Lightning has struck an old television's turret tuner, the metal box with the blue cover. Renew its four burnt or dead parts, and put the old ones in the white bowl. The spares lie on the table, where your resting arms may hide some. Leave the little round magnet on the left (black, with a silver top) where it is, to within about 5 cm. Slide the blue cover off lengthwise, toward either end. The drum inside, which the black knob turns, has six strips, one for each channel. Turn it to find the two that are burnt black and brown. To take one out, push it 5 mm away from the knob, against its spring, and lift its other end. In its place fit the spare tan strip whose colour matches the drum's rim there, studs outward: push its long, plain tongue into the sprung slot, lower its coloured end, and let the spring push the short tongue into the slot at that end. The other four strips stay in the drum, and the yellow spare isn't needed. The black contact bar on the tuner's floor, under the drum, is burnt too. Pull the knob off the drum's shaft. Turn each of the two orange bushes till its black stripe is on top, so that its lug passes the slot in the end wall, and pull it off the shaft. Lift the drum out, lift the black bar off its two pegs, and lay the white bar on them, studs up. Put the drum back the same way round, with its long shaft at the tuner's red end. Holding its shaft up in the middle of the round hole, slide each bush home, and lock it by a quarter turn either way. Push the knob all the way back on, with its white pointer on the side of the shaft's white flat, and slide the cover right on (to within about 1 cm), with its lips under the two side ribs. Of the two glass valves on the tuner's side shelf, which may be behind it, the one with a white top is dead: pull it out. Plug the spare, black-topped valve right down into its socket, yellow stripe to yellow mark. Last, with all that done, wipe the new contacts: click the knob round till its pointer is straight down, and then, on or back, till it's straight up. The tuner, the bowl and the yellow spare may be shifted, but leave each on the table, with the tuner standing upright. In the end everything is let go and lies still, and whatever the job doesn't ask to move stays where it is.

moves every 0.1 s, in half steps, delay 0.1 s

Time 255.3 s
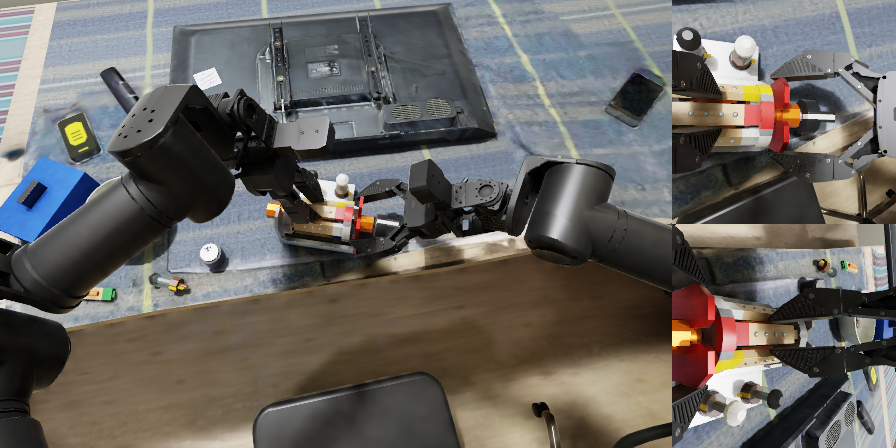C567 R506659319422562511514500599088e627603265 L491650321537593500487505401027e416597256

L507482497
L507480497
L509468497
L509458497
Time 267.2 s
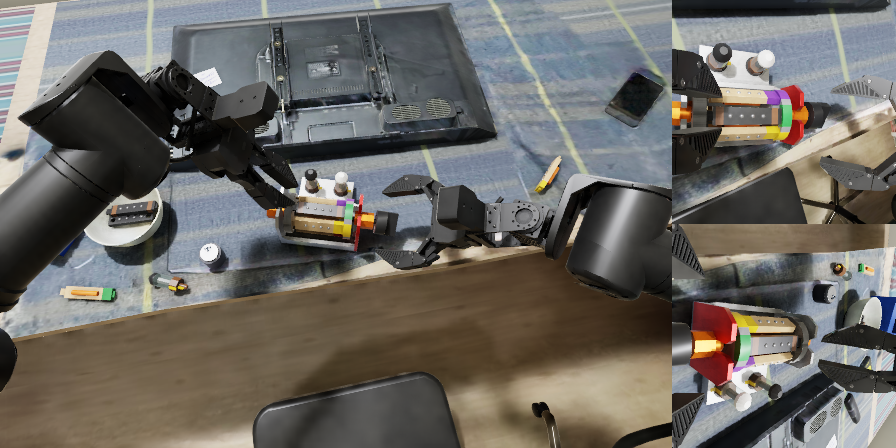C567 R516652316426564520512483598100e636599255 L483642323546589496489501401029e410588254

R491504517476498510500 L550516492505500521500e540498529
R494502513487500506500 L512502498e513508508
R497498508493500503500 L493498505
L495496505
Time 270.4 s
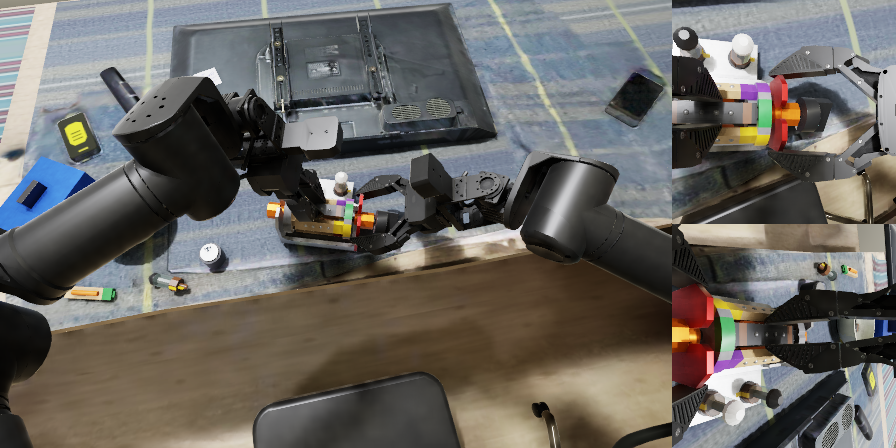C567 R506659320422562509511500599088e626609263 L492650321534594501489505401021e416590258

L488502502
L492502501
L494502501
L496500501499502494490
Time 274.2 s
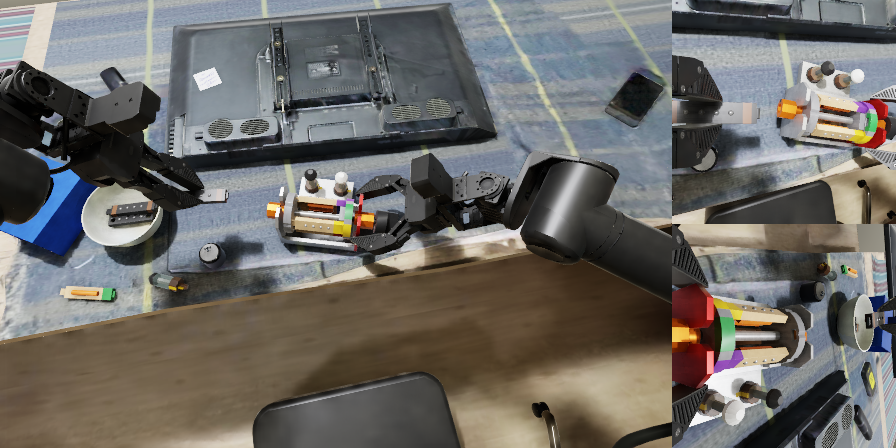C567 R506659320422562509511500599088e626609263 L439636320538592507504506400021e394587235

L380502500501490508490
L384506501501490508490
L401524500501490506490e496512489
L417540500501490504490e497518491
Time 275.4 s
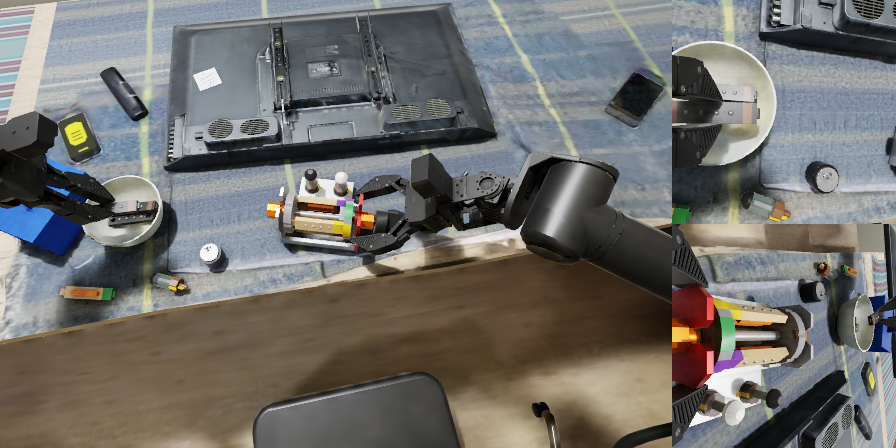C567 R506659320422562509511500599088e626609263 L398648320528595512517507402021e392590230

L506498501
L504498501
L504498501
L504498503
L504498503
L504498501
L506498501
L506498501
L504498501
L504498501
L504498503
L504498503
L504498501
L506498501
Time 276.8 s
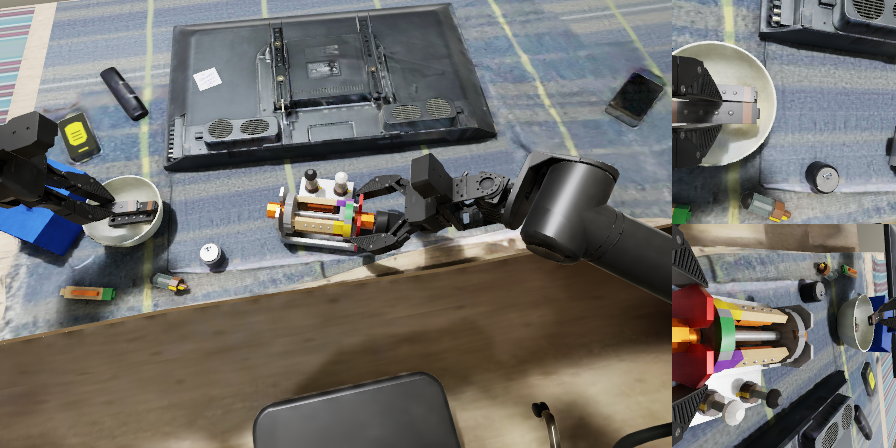C567 R506659320422562509511500599088e626609263 L398648320528595512517507402021e392590230

L506498501
L504498501
L504498503
L504498503
L504498501
L506498501
L506498501
L504498501
L504498503
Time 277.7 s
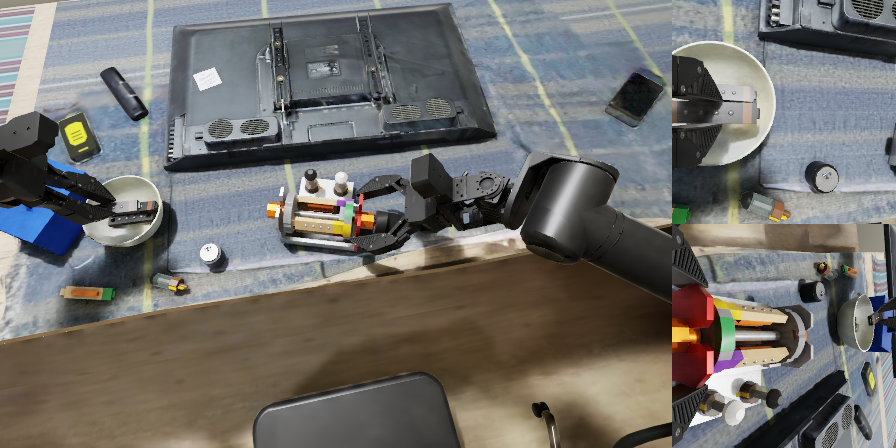C567 R506659320422562509511500599088e626609263 L398648320528595512517507402021e392590230

L504498503
L504498501
L506498501
L506498501
L504498501
L504498503
L504498503
L504498501
L506498501
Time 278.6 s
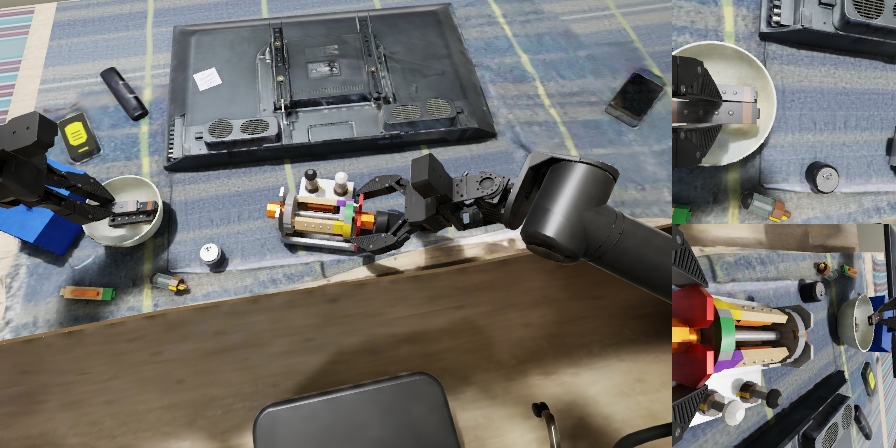C567 R506659320422562509511500599088e626609263 L398648320528595512517507402021e392590230

L506498501
L504498501
L504498503
L504498503
L504498501
L506498501
L506498501
L504498501
L504498503
L504498503
L504498501
L506498501
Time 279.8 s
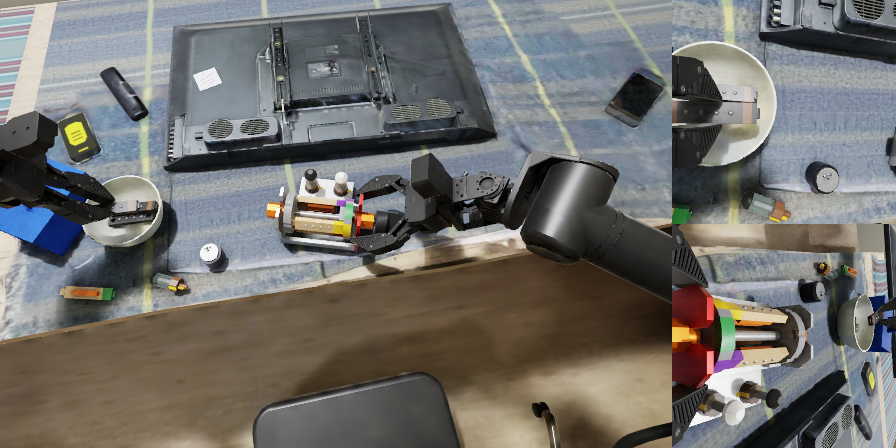C567 R506659320422562509511500599088e626609263 L398648320528595512517507402021e392591230

L506498501
L504498501
L504498501
L504498503
L504522503
L504546503
R500502500500500498514 L506560499
R500502500500500498513 L506558499
R500502500500500500511 L506534499500500500514
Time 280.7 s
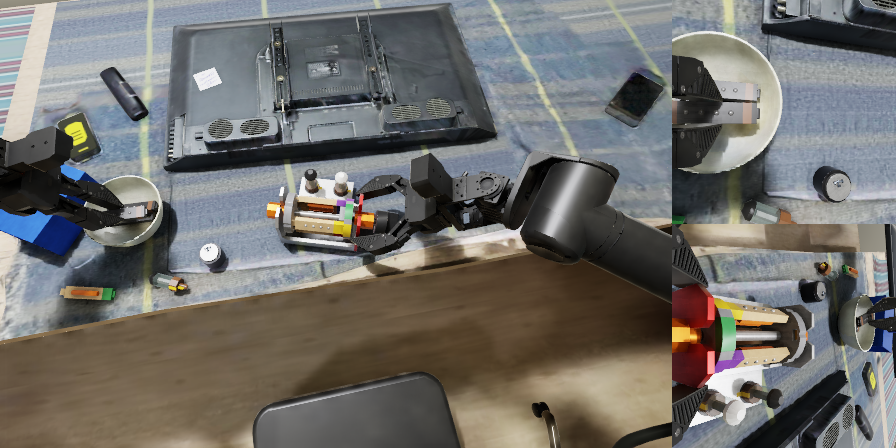C567 R506660320422562509511500599092e626609263 L398657320528595512517508402021e392593230

R496494499502500502506 L506510499500500500511
R496496497 L506498501500500500509
R494494497 L504498503
R492494499 L504496503
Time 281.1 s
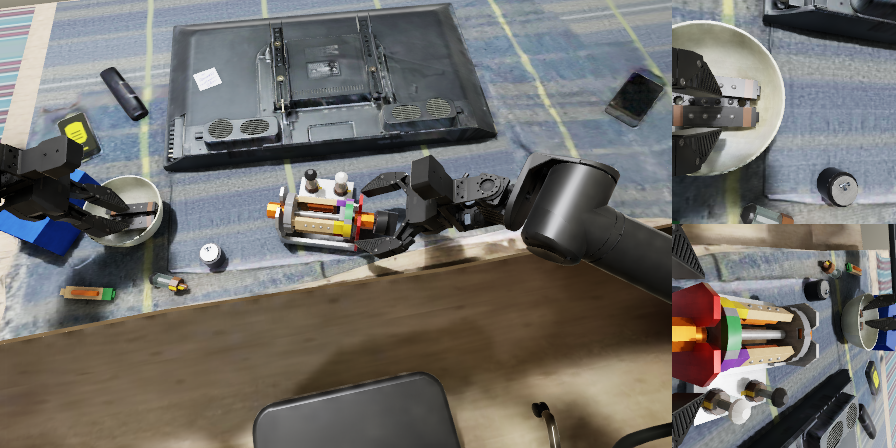C567 R507660320423563509511499599100e626609263 L399660320528595512518507402030e392594230

R492494499 L504496503
R492494499 L504496503
R511480496 L504474503
R529466495 L506450503
R541458497 L502438502
R539460494 L500438498504502499500
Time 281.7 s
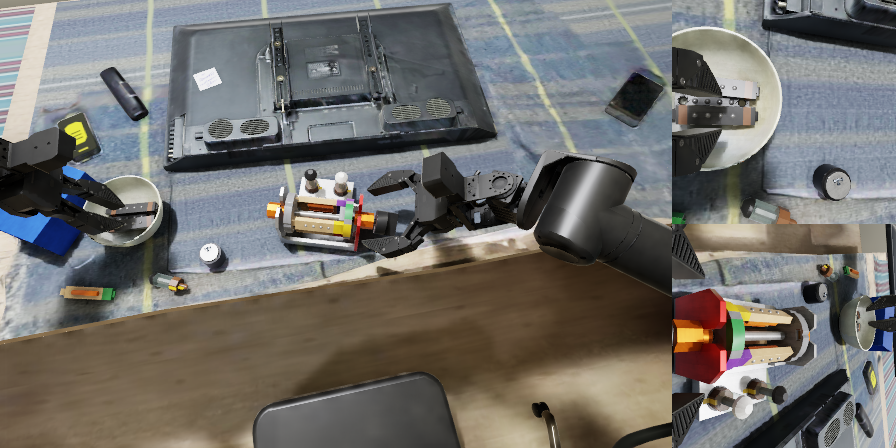C567 R511656320422562509511500599100e629606261 L398655319528595511518506402031e391592229

R521476497 L476468460508508501500
R504490499 L454496423510514502500
R496494497 L448510412508514503500
R496494497 L458504424508512503500
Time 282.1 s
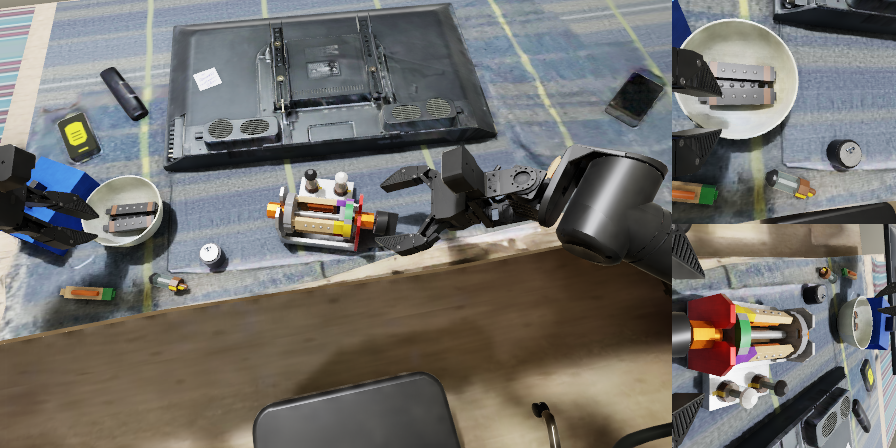C567 R515653320423563509511499599100e632602259 L391650309527595514512512401031e387590219

R496494497 L465504431508512501500
R496494497 L463506433506512501500
R496494499 L468516438506512501500
R496494499 L469524442506510501500
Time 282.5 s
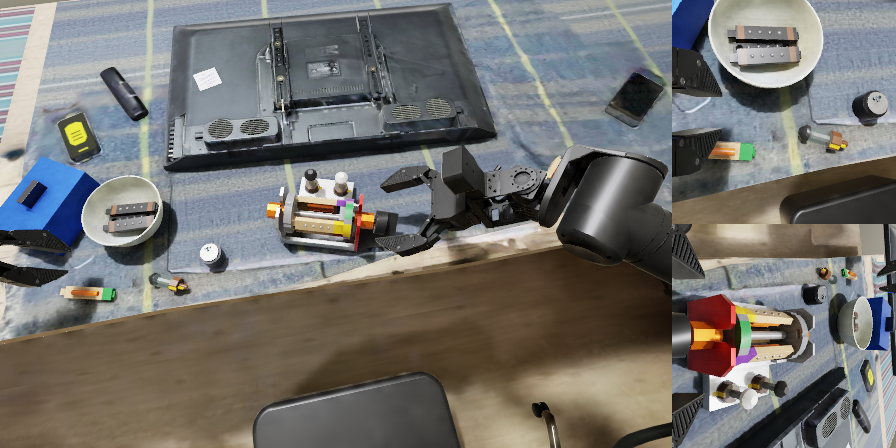C567 R515653319423563509511499599100e632602259 L382651294527595517503517402031e384588205

R496496499 L472528449504508501500
R496496499 L477528458504506501500
R496496499 L487522471
R496496499 L491514480500504500500
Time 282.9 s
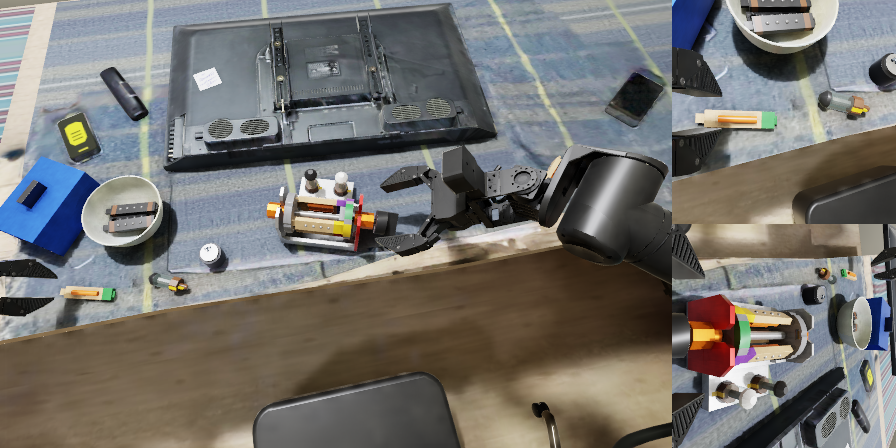C567 R515653319422562509511499599100e632602259 L377657285526594520497521402031e383587198

R496496499 L499504492
R498496500
hold
L504500503
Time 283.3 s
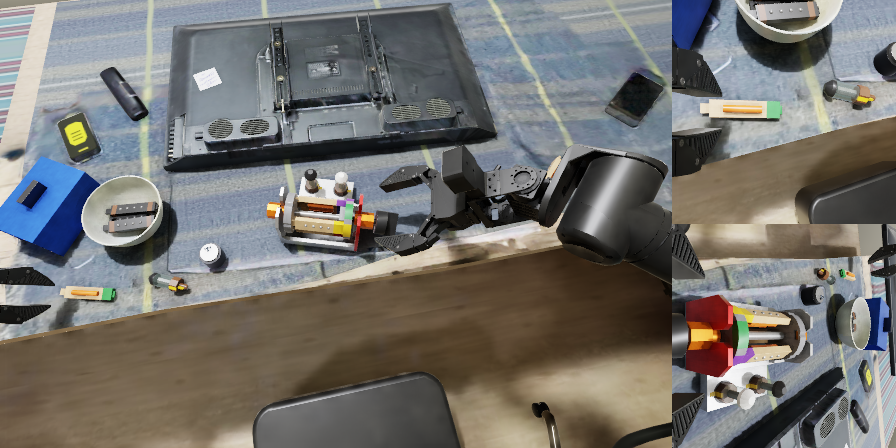C567 R515652319422562509511499599100e632602259 L375658283526595519496521402031e383587198

L504500503
L504500503
L504500503
L504500503
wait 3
L500526510494500501500
L500552522488500500500
L504546515490500500500
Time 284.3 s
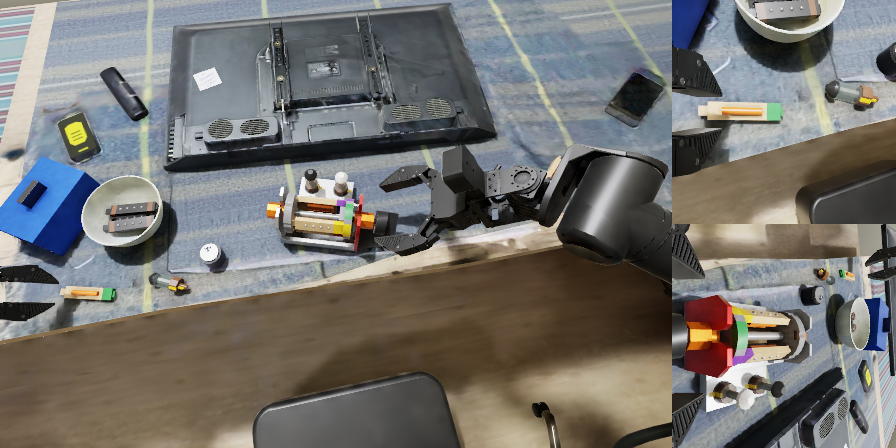C567 R515652319422562509511499599100e632602259 L376661285527595517496518402031e383588200

L497528504
L496518501
L500520500
L498520500
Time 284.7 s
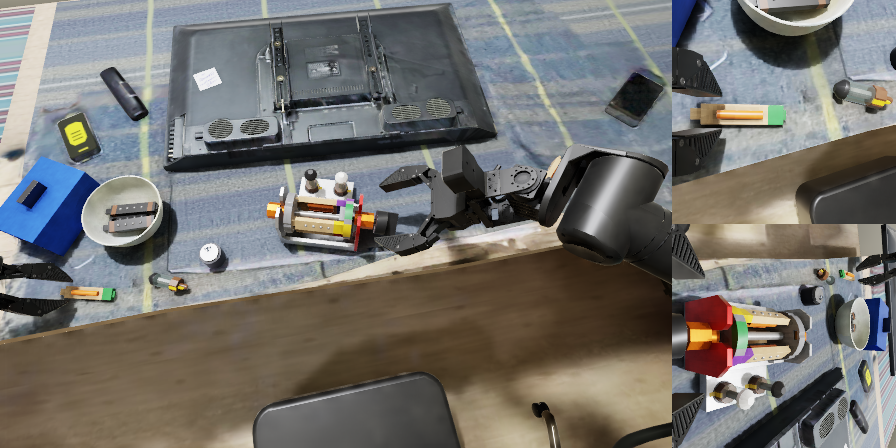C567 R515652319422562509511499599100e632602259 L376667286526595514496516401031e384591205

L498520500
L500512500498500500468
L500504498498500500468
L498500498500500500478
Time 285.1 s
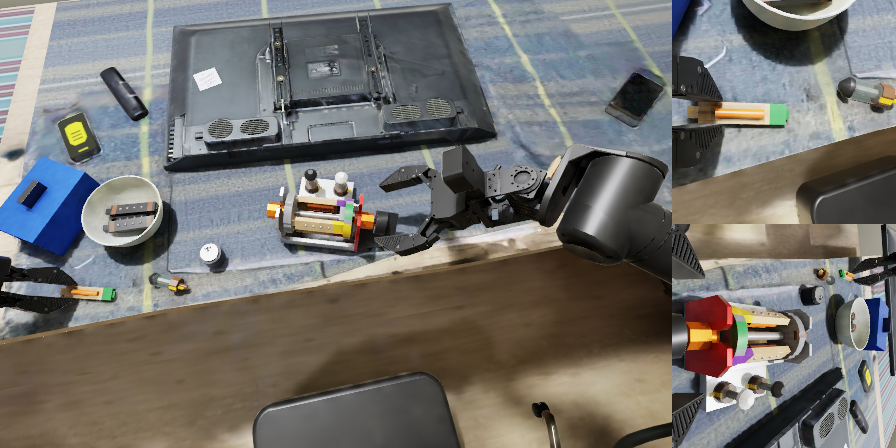C567 R515652319422562509511499599100e632602259 L376670287526595514496515401021e385592207

L498500498500500500479
L498502498500500500479
L498474498
L498444500
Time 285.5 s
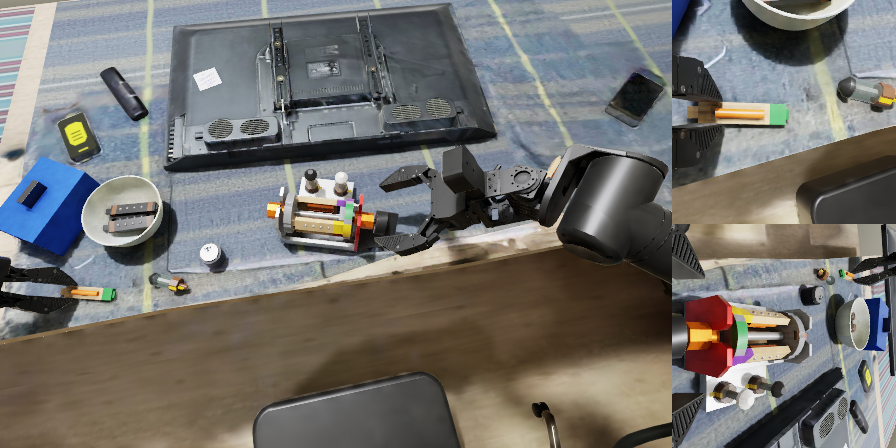C567 R515652319422562509511499599100e632602259 L376669286527595513495515401021e384591206

L497454506
L499484506
hold
hold
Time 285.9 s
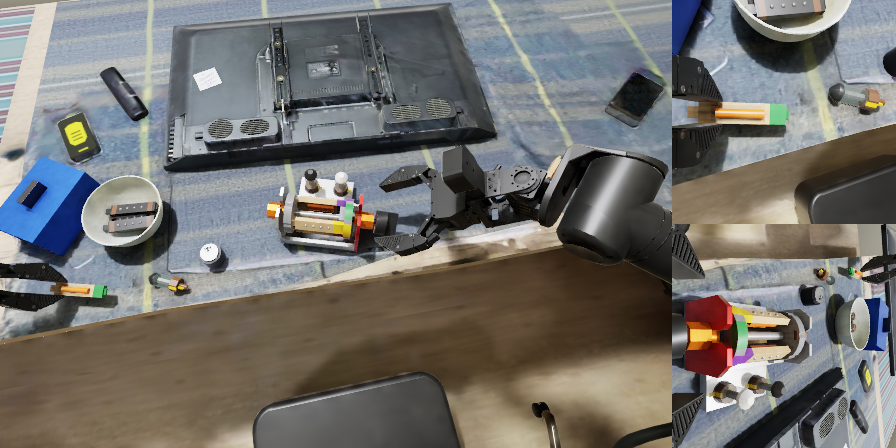C567 R515652319422562509511499599100e632602260 L376663286527595513495515401021e384589204

hold
R496472499496500501500 L510492504506502499490
R490444498492500501500 L519486507512504498490
R462434498476502508489 L544468514526512492490
R434440493457502515489 L565454521538518488490
R422446493446502517480 L581444526549522486490
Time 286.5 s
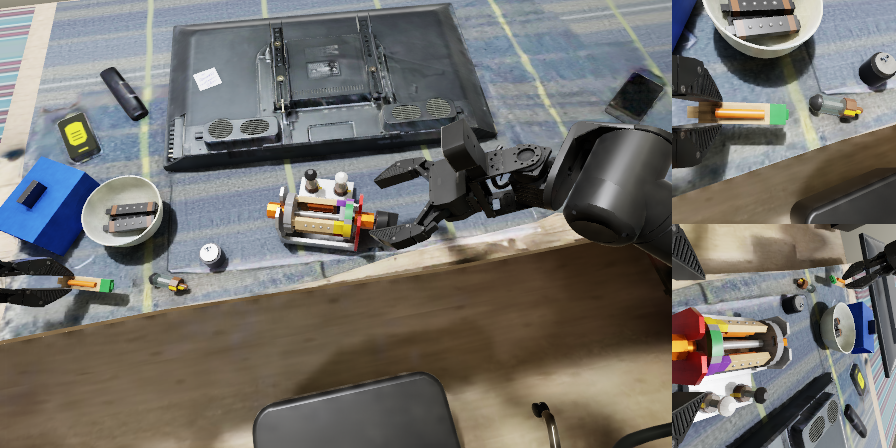C567 R510643317420560500512515598096e628602264 L383658290532591526491530405021e384588200

R417444496444504517485 L593440528555524485490
R417448496442504517479e404540555 L597438524555524485490
R418448494442504519485e401538546 L598440523553526485490
R414448494440506520479 L597440524554526483490
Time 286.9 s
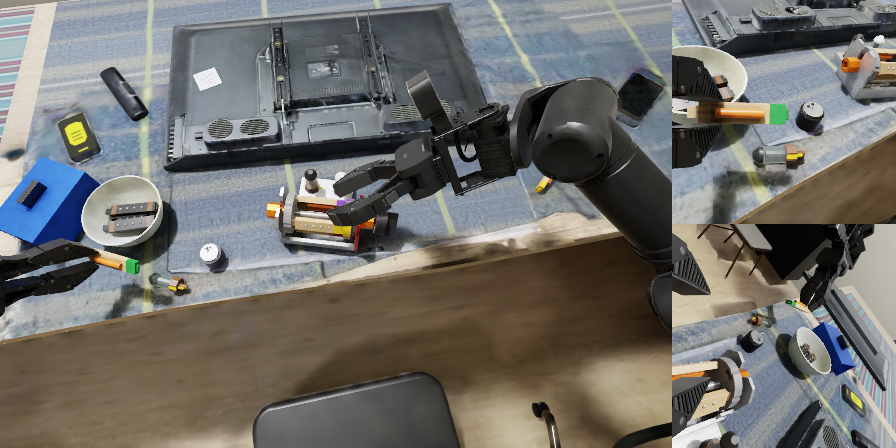C567 R491631314412542477508561579071e608609277 L404642298550566557482572433021e383584191

R418452494440504518485 L595440526556526483490
R418454492440504518480 L593438526555524485490
R418454492440504516486 L597434526555524485490
R427462490445502515479 L599434527556526483490
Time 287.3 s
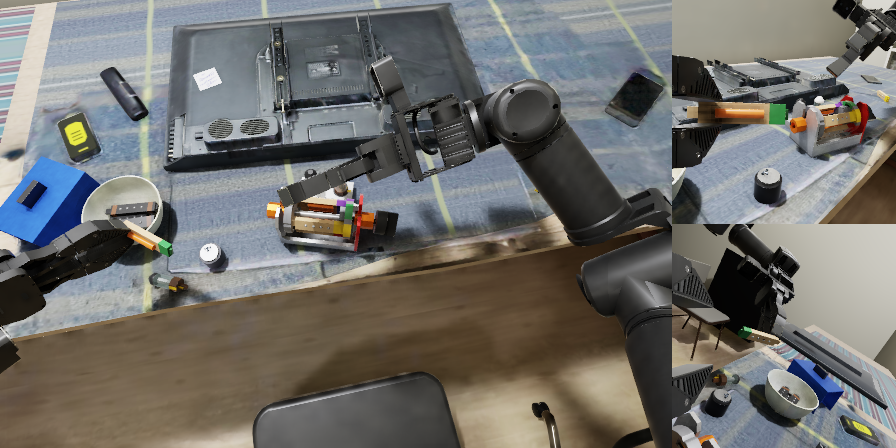C567 R475620313407516467500589545049e591614282 L424629304567531567483595473021e383585193

R435470489451502512485 L599434527556526483490
R454484494466502507490 L587442525549522486490
R472496495481500505500 L577448523545520487490
R488500498491500503500 L554462517532514491490
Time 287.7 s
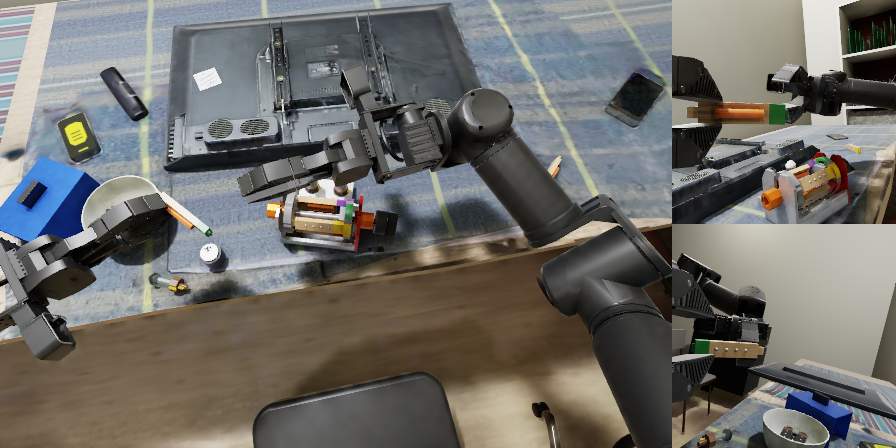C567 R465614311406502466494597522035e582616283 L440618309579502562491599508021e383588198

R494504497 L533478510517508495490e503524519
R498504498e506492503 L513490504508502499490e503518505
R498506498e508492503 L504498501
R500506498
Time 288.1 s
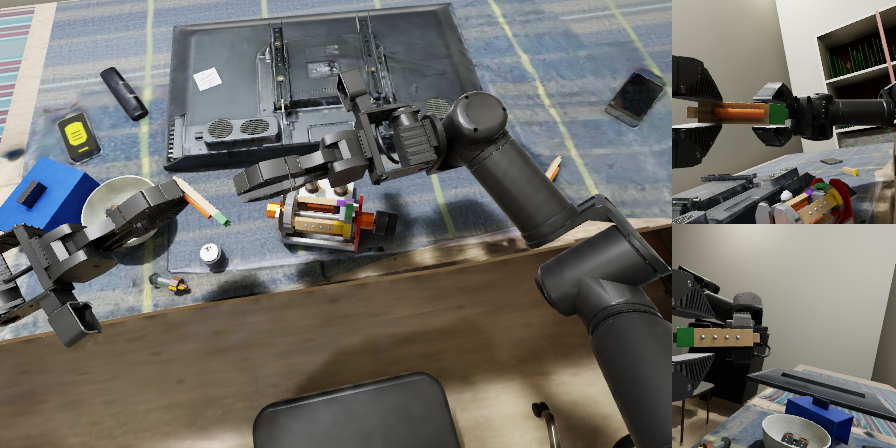C567 R464614311406500466493598520034e582616283 L447613311582492557495598521021e384591202

R498504498
R498504498
R498504498
R498504498
R498504498
R498504498
hold
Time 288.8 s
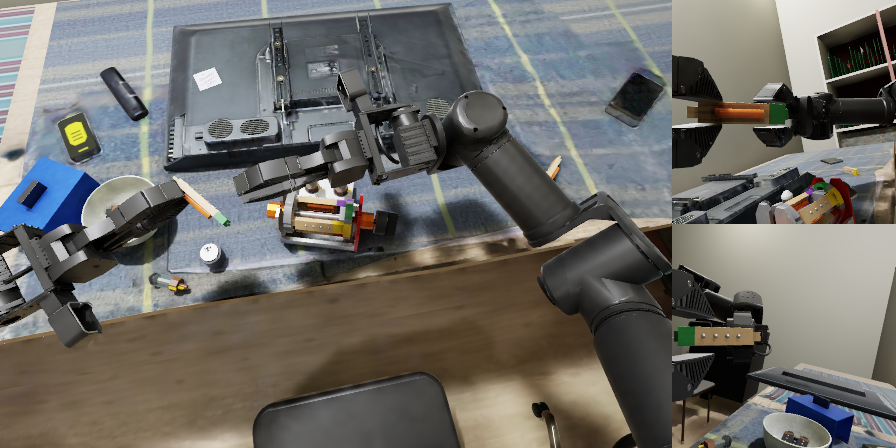C567 R464614311406500466493598520034e582615283 L447613311581492557495598521021e384592202

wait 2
R483500495
R465500490
R458500485502500498500
R458498485
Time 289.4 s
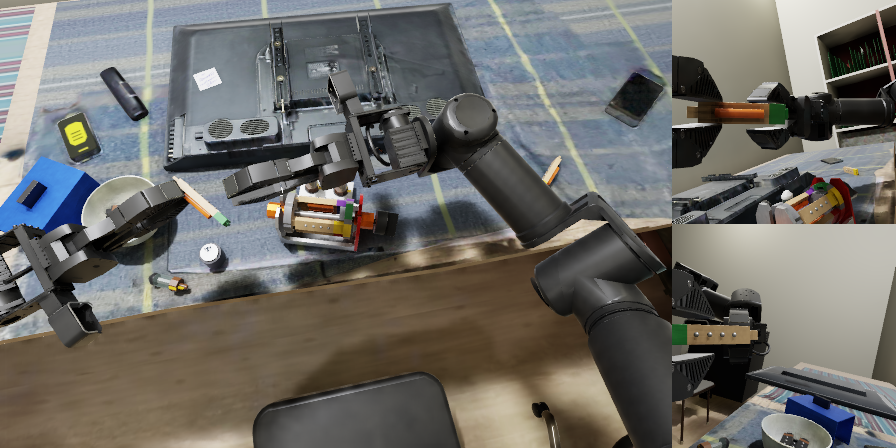C567 R460615310406501466494598520034e580616283 L446613311581492557495598521021e384592202

R470496487
R481498491
R487500496
R487502496
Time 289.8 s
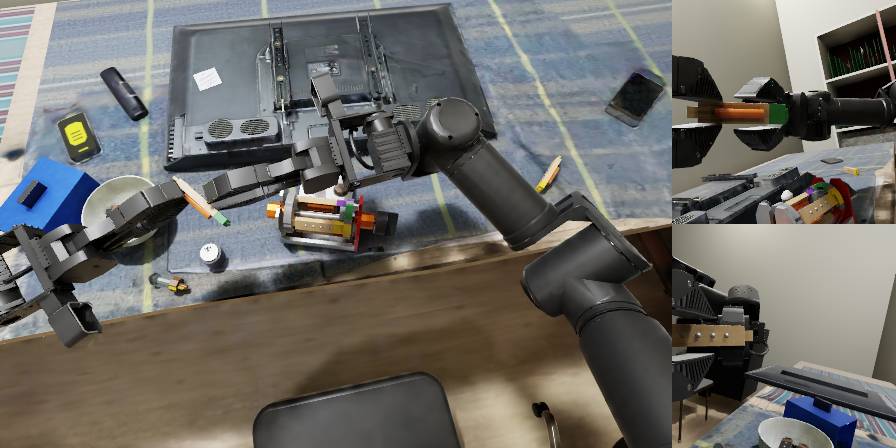C567 R454614308406501466494598521034e577616283 L446613311581492557495598521021e384591202

R492502497500500500465
R498502500500502500465
R500502502500502500476
R500502500500500500478
